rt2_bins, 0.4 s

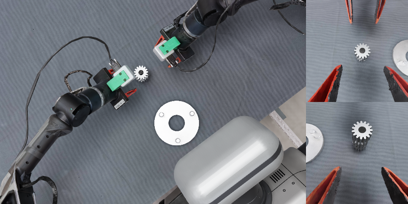R 410 -96 91, 2 65 -76, 100 -1 1, 58. L 417 41 133, -1 -65 -76, -100 2 -1, 65. Camera 265 63 1344, 5 -4 -100, -62 -79 0

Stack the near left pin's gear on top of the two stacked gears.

1 128 128 128 128 128 128 90 128 128 128 128 128 128 68
